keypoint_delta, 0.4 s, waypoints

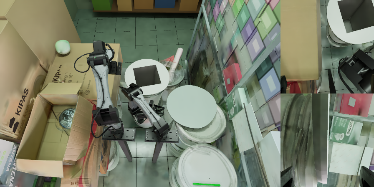R 137 1184 523, 99 -2 17, -4 -99 13, 76. L -186 780 601, 5 89 46, 100 -2 -7, 98. Camera 2060, -2 87 50, 100 2 0

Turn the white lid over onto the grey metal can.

R501506504501494505499502500 L500500500
